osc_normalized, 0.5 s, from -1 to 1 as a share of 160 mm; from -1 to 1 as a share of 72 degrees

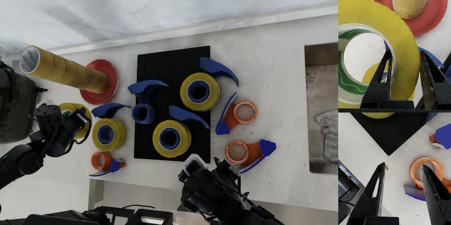R 193 -122 157, 36 34 -87, 70 -71 1, 42. L 366 308 186, 57 32 -75, 48 -88 0, 29. Camera 277 -211 719, 12 34 -93, -3 -94 -34

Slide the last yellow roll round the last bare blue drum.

[0.000, 0.000, 0.000, 0.000, 0.000, 0.000, 0.15, 0.056, -0.823, -0.032, -0.026, 0.050, 0.047, 1.00]
